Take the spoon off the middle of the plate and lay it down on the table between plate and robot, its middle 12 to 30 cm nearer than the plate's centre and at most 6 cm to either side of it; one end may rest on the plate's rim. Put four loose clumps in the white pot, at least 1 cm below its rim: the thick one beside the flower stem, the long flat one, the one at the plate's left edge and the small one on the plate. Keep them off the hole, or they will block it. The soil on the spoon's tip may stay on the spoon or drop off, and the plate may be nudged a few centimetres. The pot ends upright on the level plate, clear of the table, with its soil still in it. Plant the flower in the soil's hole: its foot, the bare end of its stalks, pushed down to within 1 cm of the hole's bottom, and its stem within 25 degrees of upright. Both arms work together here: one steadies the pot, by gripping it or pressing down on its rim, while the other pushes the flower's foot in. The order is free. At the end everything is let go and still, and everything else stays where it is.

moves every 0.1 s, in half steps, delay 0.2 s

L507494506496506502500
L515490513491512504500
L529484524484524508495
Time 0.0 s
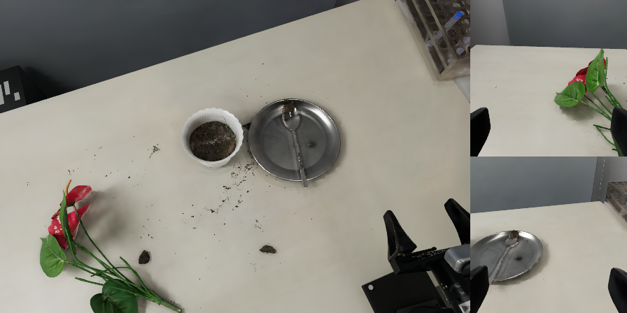C567 R573643288479525595598506520100 L424645230456526586589501545100

L538478535479534512495
L547476540477538513491
L551478543477540513493
L551480545478540515491
L554486546478540515494
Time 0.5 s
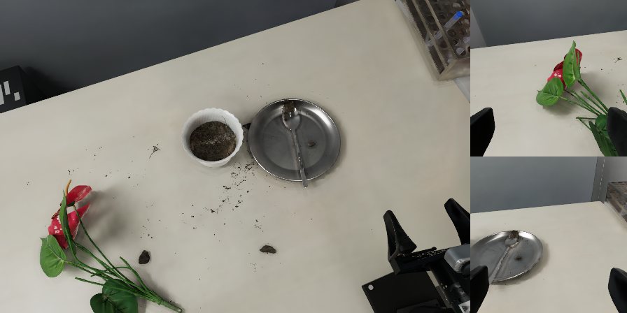C567 R573643288479525595598506520100 L431642235471535589596511527091

L557488547478540515492
L559488548478540515494
L562490549479540516491
L565494550477540517494
L568500548476538515492
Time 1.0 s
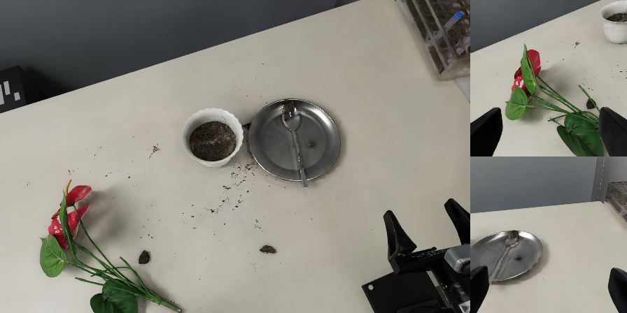C567 R573643288479525595598506520100 L442639244492548588597523496078

L571502549476538515494
L573508548474538516492
L575510547475538518494
L578514545474536516492
L580518545474534516494
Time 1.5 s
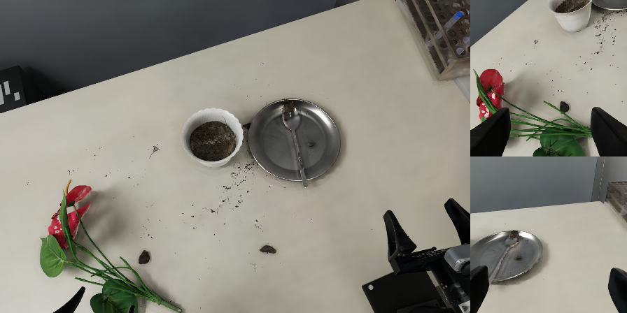C567 R573643288479525595598506520100 L456639254509562578588532465065

L556514531483524510500
L555518530483524510494
L563524531480526514494
L556518527483522510500
L558522526481522511494
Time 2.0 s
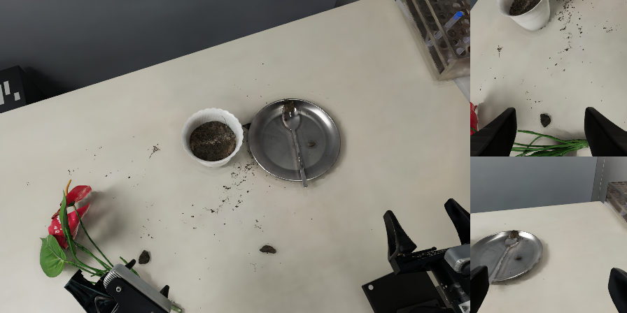C567 R573643288479525595598506520100 L469643262516575564574533442055

L564528528480524514494
L557524522483522510500
L561528523481522511494
L566534525480526514495
L558532520484522512500
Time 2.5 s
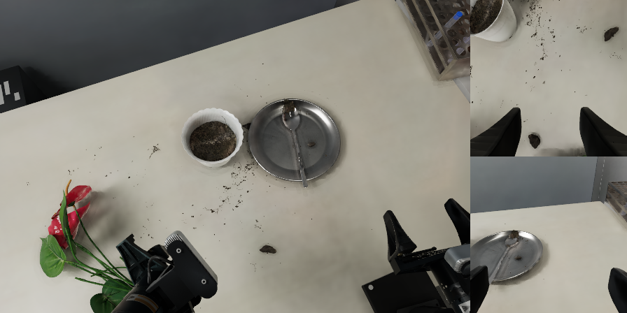C567 R573643288479525595598506520100 L480648268518584551561531427047

L559536517482522513500
L566542518480524514500
L557536513481522511500
L558542511481524511500
L562546511479526512500
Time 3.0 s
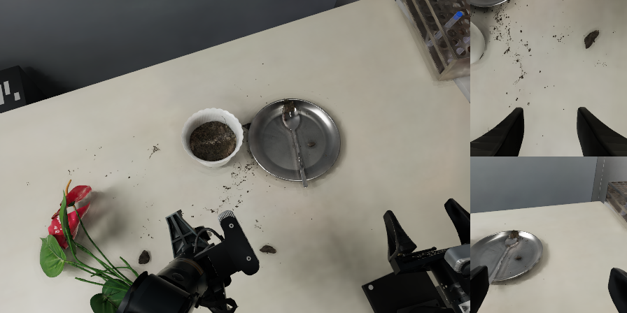C567 R573643288479525595598506520100 L492655273517591538544527415043

L555540510483524510500
L556546507481526511500
L555550505481526511500
L552546503483524510500
L543544498484520509500
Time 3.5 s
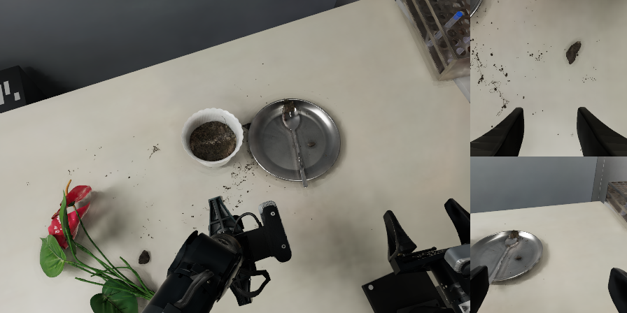C567 R573643288479525595598506520100 L502663277514596524526520406043

L538540496485518507500
L533534496487516506500
L529530496488514503500
L523524494490512502500
L519518493492508502500
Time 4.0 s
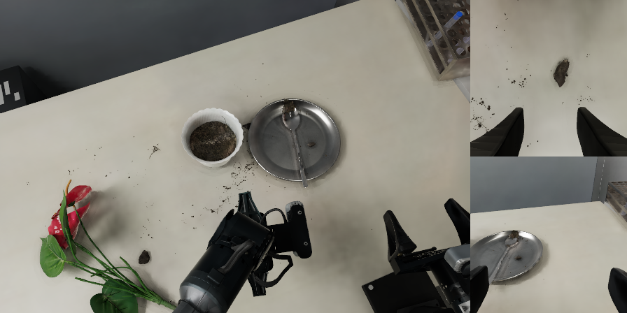C567 R573643288479525595598506520100 L510672278511598514512512402043

L516516492494506501500
L516516492494506501500
L515518493494506501500
L515520493494506501500
L514516491494504501500
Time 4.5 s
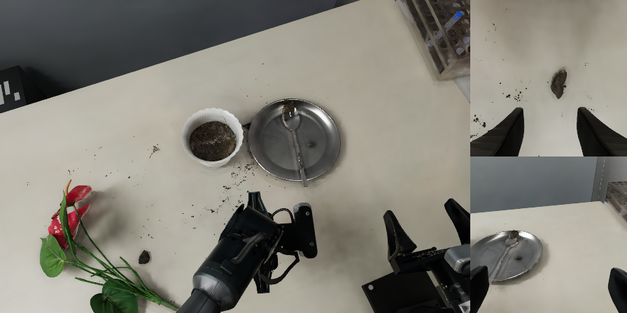C567 R573643288479525595598506520100 L512675279510599511507510401043

L512512492
L509506491
L507504492
L507502492
L507502492
